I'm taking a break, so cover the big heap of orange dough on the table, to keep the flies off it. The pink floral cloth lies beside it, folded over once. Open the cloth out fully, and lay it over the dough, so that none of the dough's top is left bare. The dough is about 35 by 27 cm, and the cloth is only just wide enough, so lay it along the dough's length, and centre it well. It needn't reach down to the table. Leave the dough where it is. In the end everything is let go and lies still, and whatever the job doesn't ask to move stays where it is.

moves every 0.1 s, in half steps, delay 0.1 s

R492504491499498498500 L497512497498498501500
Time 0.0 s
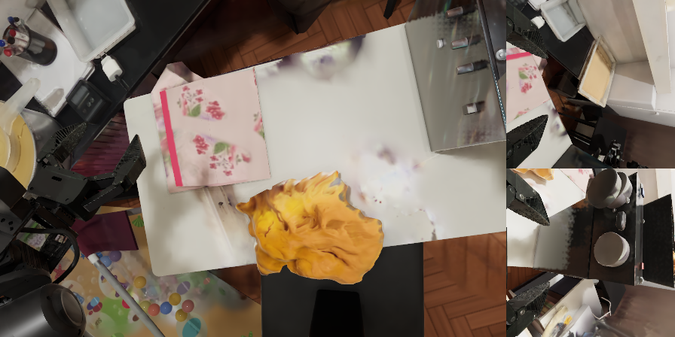C604 R608627244468558575593503537095e575605132 L414627271520557580597500476095e424617150

R486506483496498498500 L493522492497496500500
R480510477494498500500 L492530491494496500500
R479510476494496500500e501468462 L489532491494496500500
R479510476496496498500e507462457 L492530491496496501500
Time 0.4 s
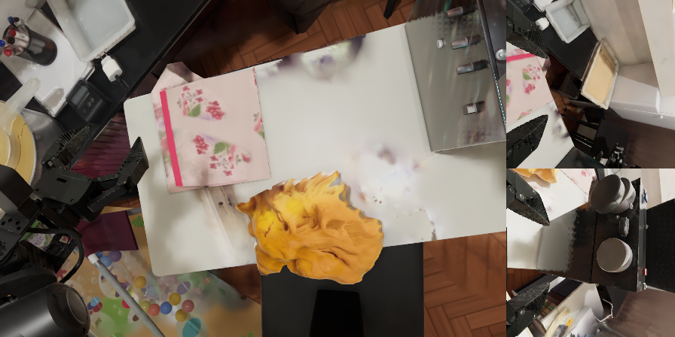C604 R605628241467559574592503538095e574602128 L413632269518559579598499478095e424616148

R481512472493496498500 L491532489496494501500e494490478
R481512475494496500500 L494530490494496500500e490490479
R480512477494496500500 L487530488494496502500
R479512479494496500500e507462465 L489530491496496501500
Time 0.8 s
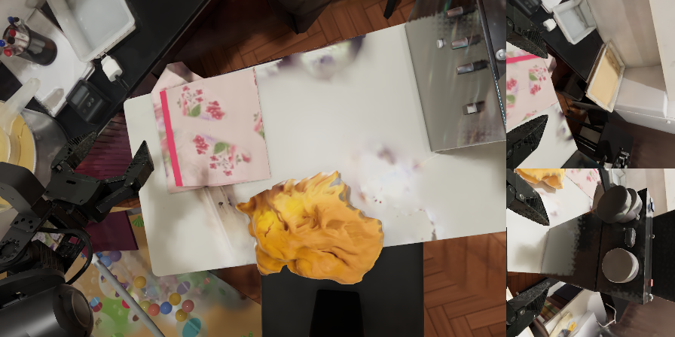C604 R602630237466562571591504540095e575596122 L411637268515561578598499481095e425615145

R477510480496496498500e511454461 L492532491494496500500
R479514473493494498500 L491532489494494500500
R479512476493496498500 L491530489496496501500e490490482
R479510479496496498500 L494530490496496501500e484488482
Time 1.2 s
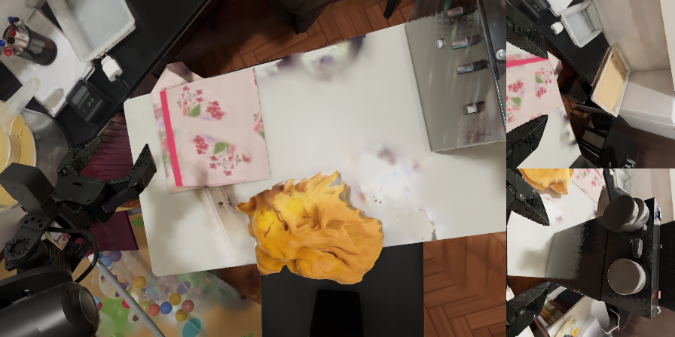C604 R598632232465565568590504543095e575590117 L410643266513563576599499485095e425614143

R477510480496496498500e509454471 L487530488494496502500
R479512482494498500500e518446469 L491530489494496500500
R477516477492496499500 L492530491494496500500
R477514480493494498500 L492530491496496501500
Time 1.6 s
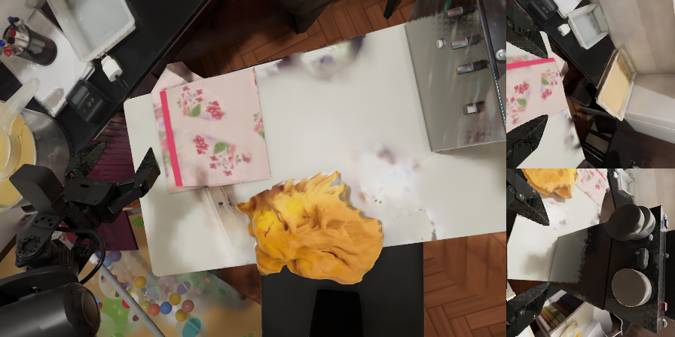C604 R594633230465567566590504544095e576584113 L408648264510566574599499487095e424613141

R477510483496494498500e511458480 L492530491496496501500e488490486
R477510483496496498500e516450478 L492532488494494500500e485488486
R477514477493496498500 L489530488494496502500
R477512480494496500500 L491528489496496501500
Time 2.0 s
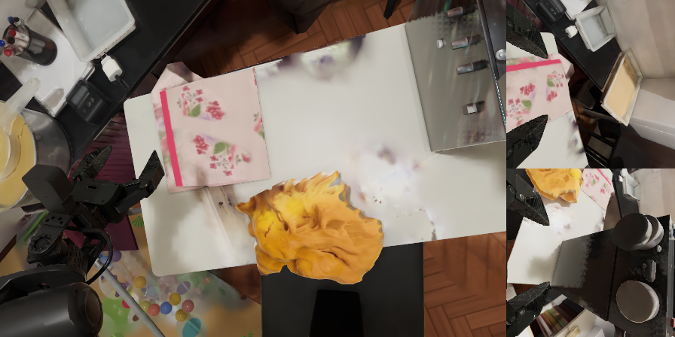C604 R590635226464569563589504546095e578577110 L406653263507568573600499491095e423612139

R478512484494496500500e516460488 L492530491496496501500
R478512487494496500500e525452489 L491530489494496500500
R474514485493494498500 L492530491494496500500e485490492
R474512485495496497500 L489530491496496501500e484488490
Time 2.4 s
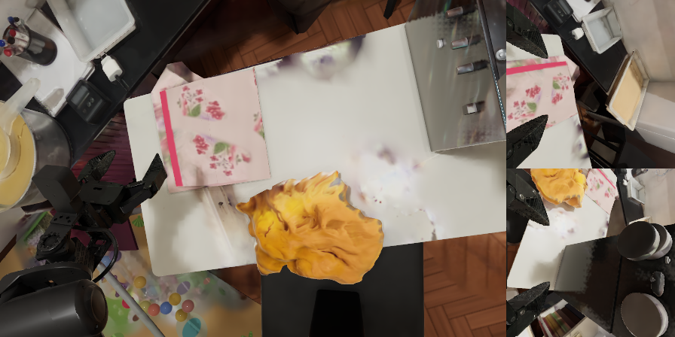C604 R586637224463571560588504548095e580570108 L405659261505570571600499494095e423612138

R475512487496496498500e519464494 L489532488496496501500
R475512487494496500500e527458498 L492532488494496500500
R476514484492494499500 L494530490496496501500
R475512487494494500500 L491528492496496501500e488492495
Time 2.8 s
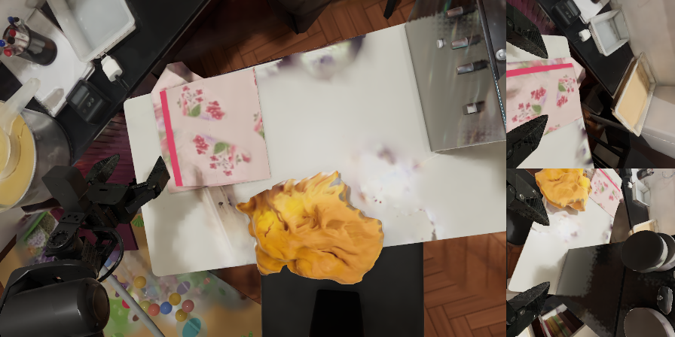C604 R582640222463574556586505551095e583564107 L403665259502572569600500497095e421610137

R477512491496494498500 L494530490494496500500e482490494
R475512493496496498500e529470506 L489530488494496502500
R475512493494496500500e536468508 L494530490496496501500
R473514487492492499500 L492530491496496501500
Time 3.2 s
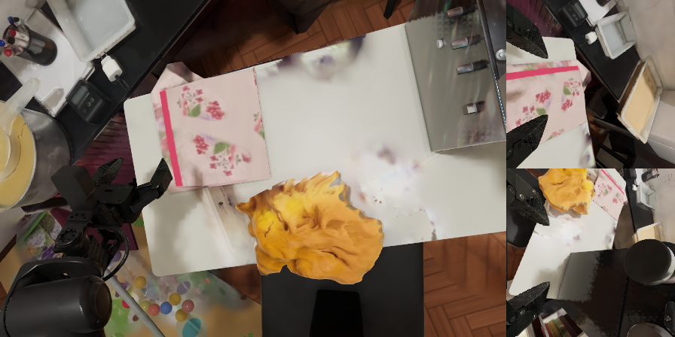C604 R577642221462576553585505553095e587561108 L401671257500575566600501499095e420610137

R475512490493494498500 L491530489496494501500
R475512493496494498500 L492528491494494500500e486494499
R475512493496494498500 L493528492e480492499
R475514493494494500500e526488512 L488528492496498501500
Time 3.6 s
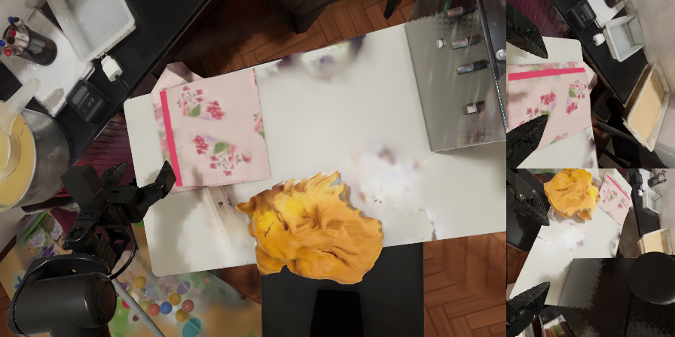C604 R574644220462578550583506555095e590559109 L399675256498576565600501502095e419610137

R473512494494494500500e529490515 L491532487496496501500
R474514491493494498500 L492528491496494501500
R472512492496494498500 L492530491496494501500
R472512495496492498500 L492528494496496501500e484496503
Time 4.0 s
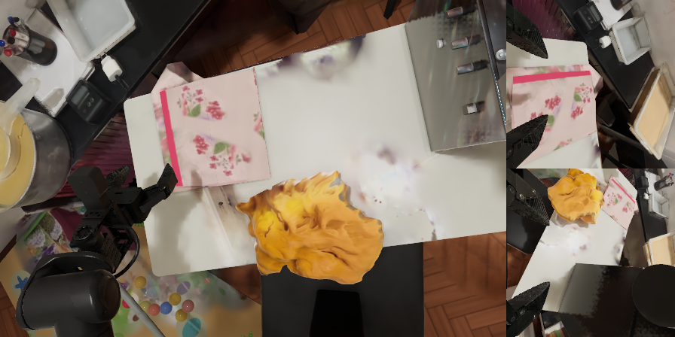C604 R569646219461580546581506558095e595559112 L397681254495578562600502506095e419609137

R473512494496494498500 L492528494496496501500e480494504
R473510497496494498500 L491528489496496501500
R473512497494494500500 L494530490494496500500
R475512498496494498500 L492530491494496500500
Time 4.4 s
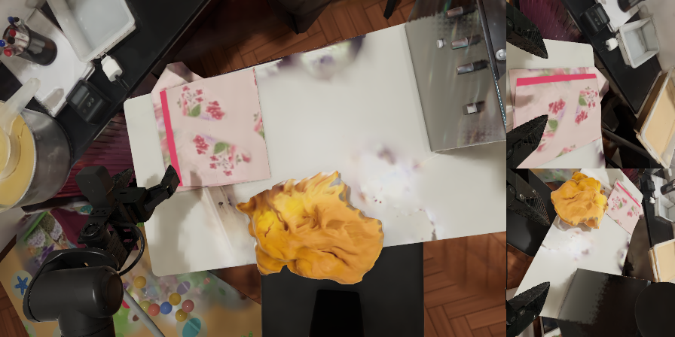C604 R564649217461582541579507560095e599560114 L396687252493580559600502509095e417609138

R472512498496494498500e531504523 L491528492496496501500
R470512497496494498500e531504526 L491528492496496501500
R473512497496492498500 L495526494497496500500e488498505
R475510495497494500500 L493524495497496500500e485496505
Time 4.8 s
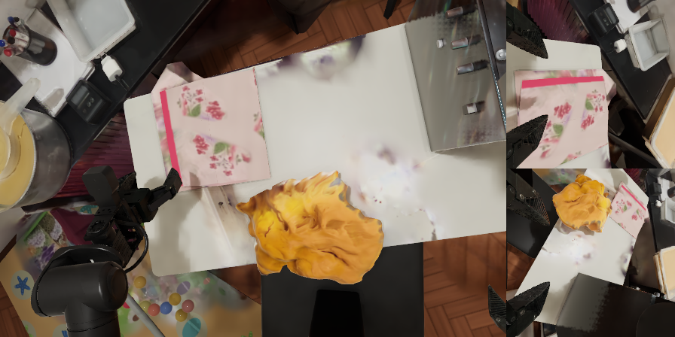C604 R560652217461584537577508563095e603562119 L394692251491582557599503512095e417610139

R482506497 L492518494
R485506498497496500500 L495516494497498500500
R485508498 L496514498498496501500
R481506503497496500500 L496516498
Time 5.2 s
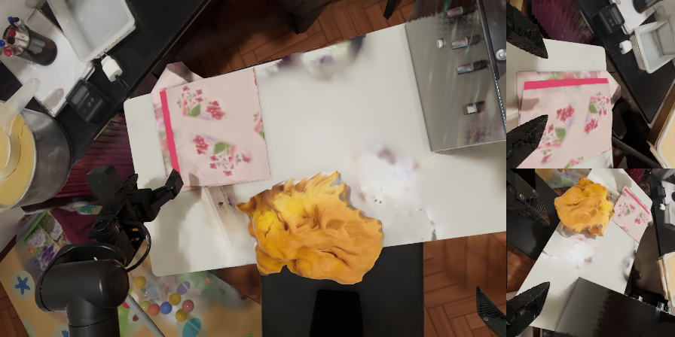C604 R557653217461585536576508564095e606564122 L393696249489583555599504513095e416610140

R483508499e524510527 L497516497497498500500e488498505
R484504503499496498500e522506526 L496516495e485496505
R486506496 L493512498498498501500
R486504499498496501500 L496512498
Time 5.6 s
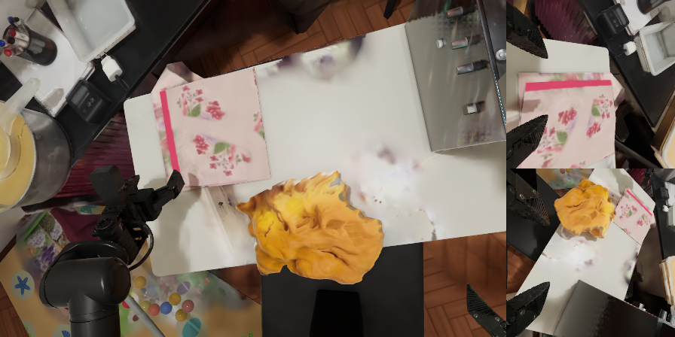C604 R554655216461586533575509565095e609566125 L392699248489584554599504515095e415610141

R489506499 L497510500
R492506499497498500500 L499508498497498500500
R492506499e516504521 L499508498
R490502501499496498500e517500520 L498506501e490496504
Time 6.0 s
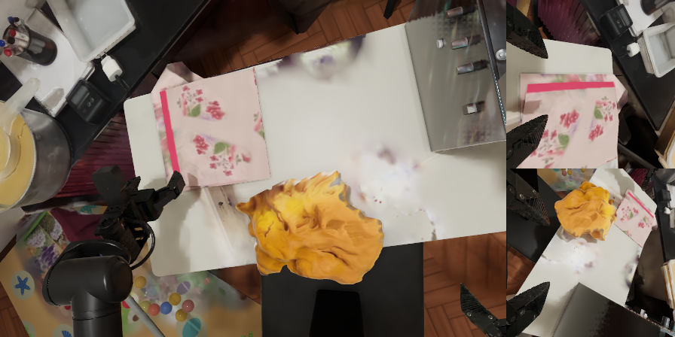C604 R552656216460586532575510566095e610567128 L391700248488584552599504516095e415610141

R493504498 L499508498e487494501
R492504499 L496508495
R492504499 L498510494497498500500
R492504497 L498510494
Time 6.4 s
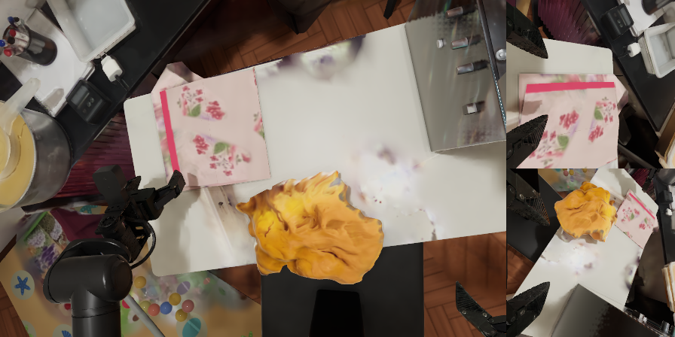C604 R551656216461587531574510567095e613568131 L391702248488585552599504516095e414610142

R492504497497498500500e514500519 L499508498
R493504498e517502522 L499508498
R496504501 L499508498498498501500
R494506500499498498500 L500508500
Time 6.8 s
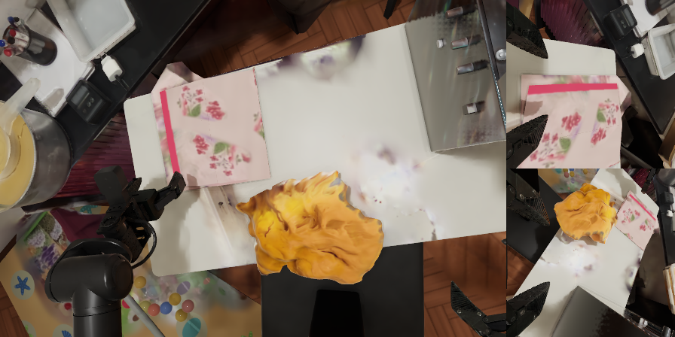C604 R550657216461587530573510568095e614569133 L390703247487585551598505517095e413610142

R495504497 L501506502e491498505
Le490496501
hold
L499502496
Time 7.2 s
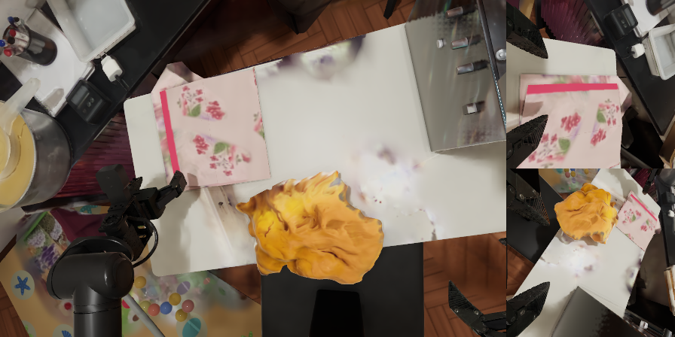C604 R549657216461587529573510568095e614570134 L391704247487585551598505517095e413610143

hold
hold
hold
hold
L499504496500498500460
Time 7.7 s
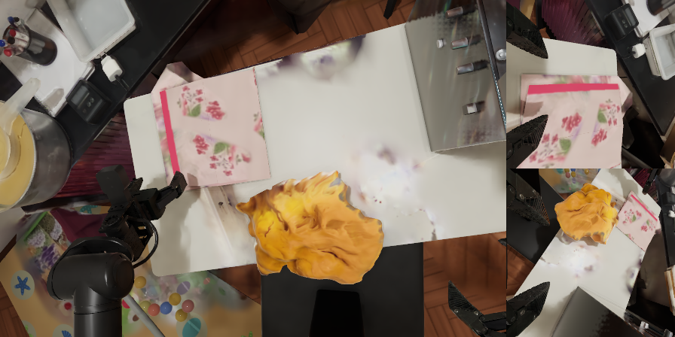C604 R549657216461587529573510568095e614570134 L391704247487585551598505517095e413610142

L499506493500498500460
L499510490500498500460
L499510490500498500460
L501510489499498498469
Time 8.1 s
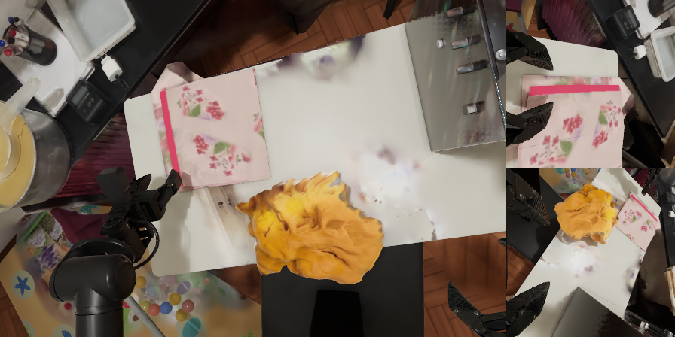C604 R549657216461587529573510568095e614570134 L390706246486585551598505519046e414610142

L501510489499498498479
L502510490500498500489
L502506493
L502508496e492496499
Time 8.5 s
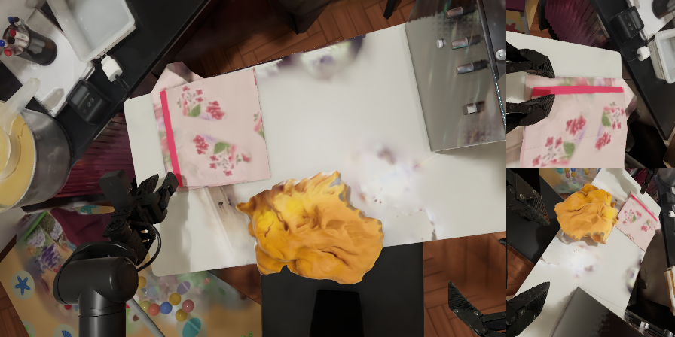C604 R549657216461587529573510568095e614570134 L390707244485585551598505520030e414609141

L502512499e490496504
L500514497
L502512499
L501510502
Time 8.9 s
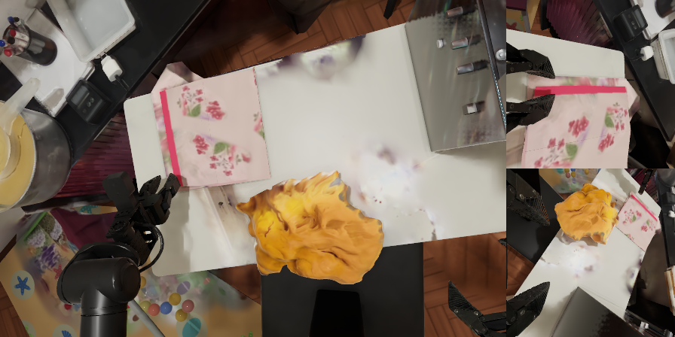C604 R549657216461587529573510568095e614570134 L390709243485585550598505520030e413609141

L501510504
L502512506
L502512506
L504512505
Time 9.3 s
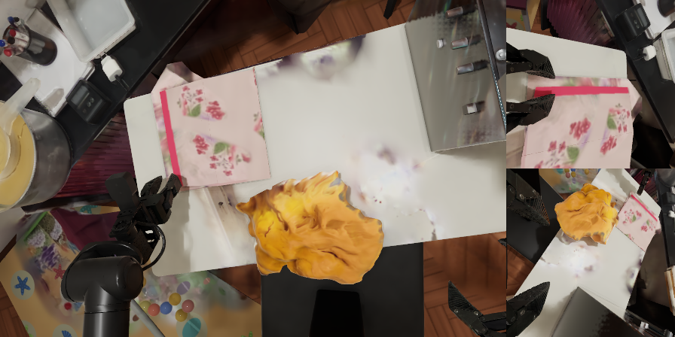C604 R549657216461587529573510568095e614570134 L390712243485585550598505520030e413610142

L503512503
L503512503
L504510505
L505510503
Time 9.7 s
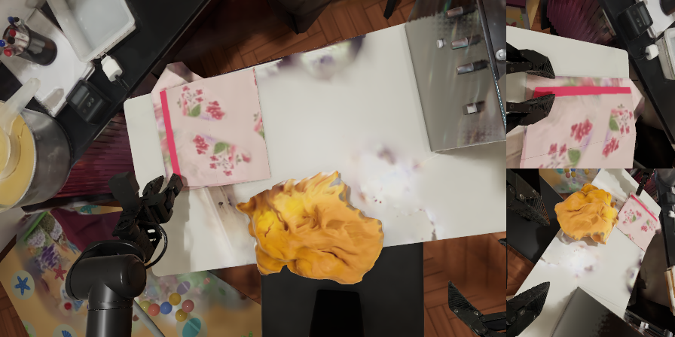C604 R549657216461587529573510568095e614570134 L390714243485585550598506520030e413610143

L504512505
L503512503
L504512505
L504512505e492500507
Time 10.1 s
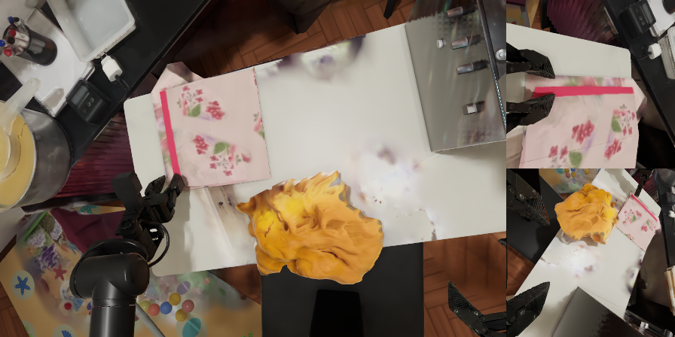C604 R549657216461587529573510568095e614570134 L390717243485585550598505520030e413611144

L505512503e491500508
L500510503
L503512503
L501512504
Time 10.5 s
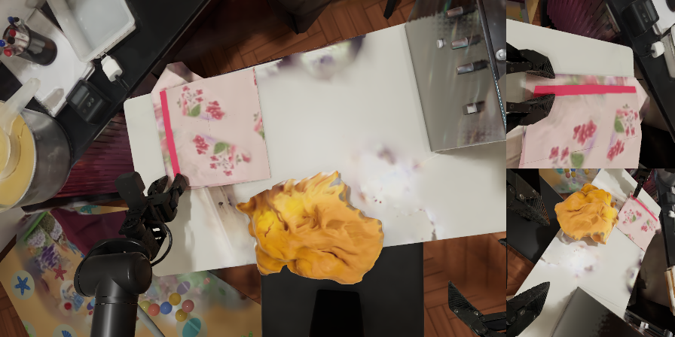C604 R549657216461587529573510568095e614570134 L390719244485585551598505520030e413611145

L504512502
L500500500
L500500500
hold
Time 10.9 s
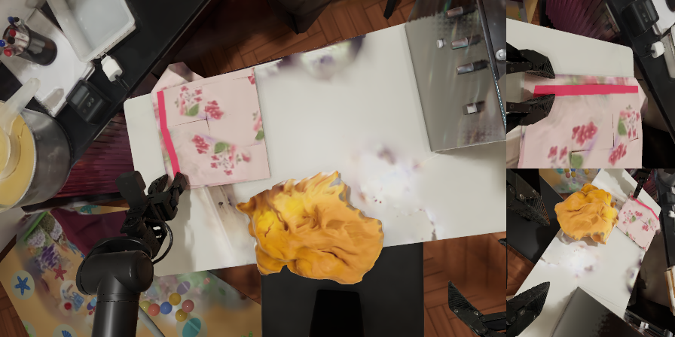C604 R549657216461587529573510568095e614570134 L390719244485585551598505520030e413611146

hold
L502496499
L502492499
L501492502
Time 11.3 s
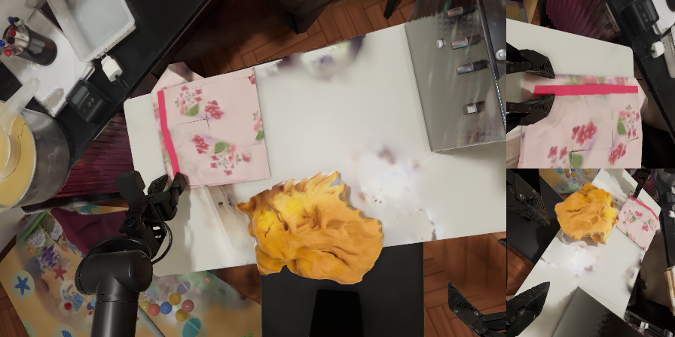C604 R549657216461587529573510568095e614570134 L390719244485585551598505520030e413611146

L500496500
hold
hold
hold
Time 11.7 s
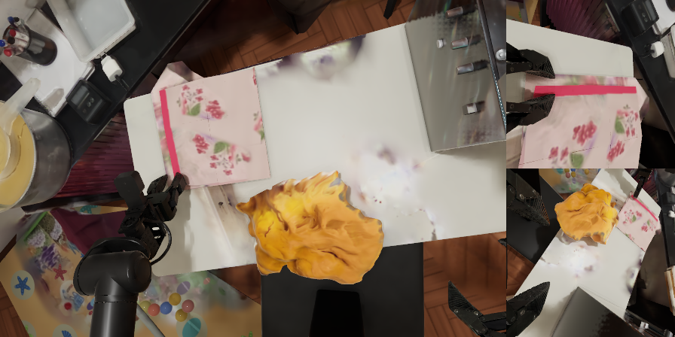C604 R549657216461587529573510568095e614570134 L390719244485585550598505520030e413611146

hold
hold
hold
hold
hold
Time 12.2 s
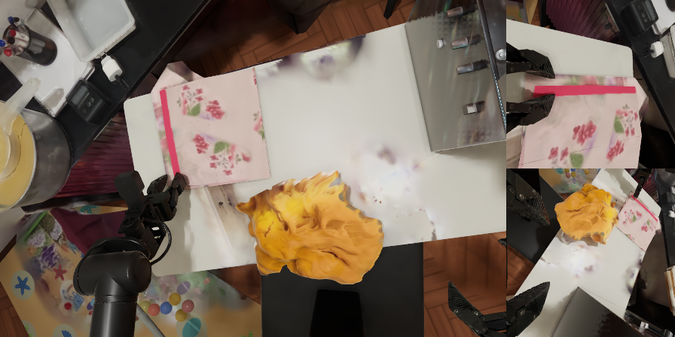C604 R549657216461587529573510568095e614570134 L390718244485585551598505520030e413611145

hold
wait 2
L500500500501500502470
L500500500501500502470
L501502502500500500479
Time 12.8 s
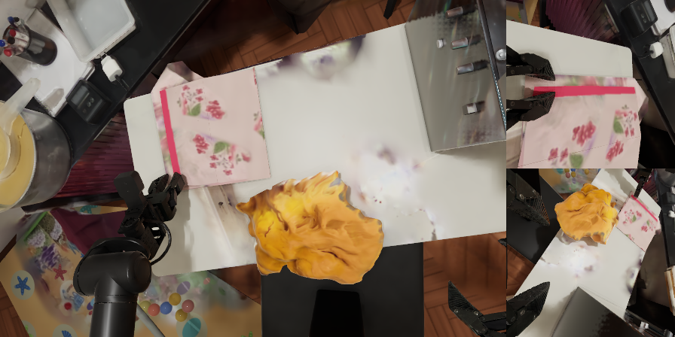C604 R549657216461587529573510568095e614570134 L389718244485585551598505520009e413611145

L503502500500500500492
L503502500500500500492
L500500500500500500492
L500500500
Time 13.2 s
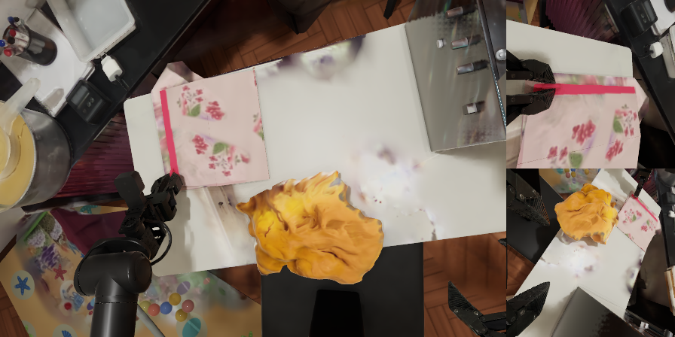C604 R549657216461587529573510568095e614570134 L390718244485585551598505520009e413611145

hold
hold
hold
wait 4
L498458501500500497492
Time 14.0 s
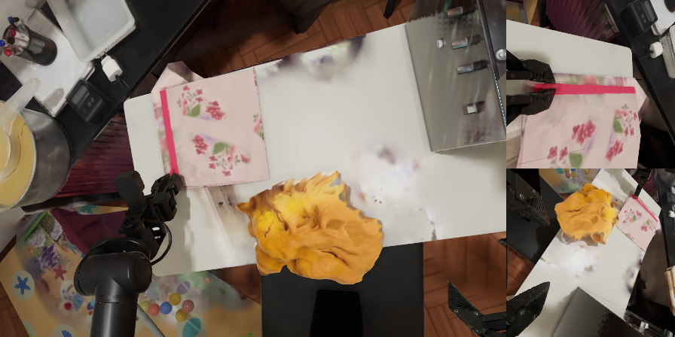C604 R549657216461587529573510568095e614570134 L390718244485585551598505520009e412610144

L497416503
L489390509503502497492
L494392508502502496492
L505394509502500496492
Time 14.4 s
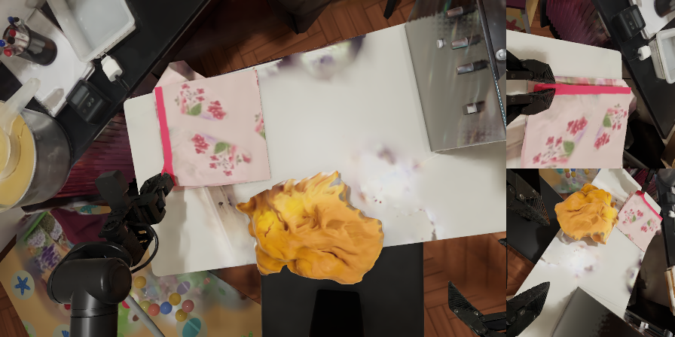C604 R549657216461587529573510568095e614570134 L390698245489586550598501520009e410607140

L516394512503500495492e507494483
L533398514505502493492
L544400517505500493492
L553410518503500492492
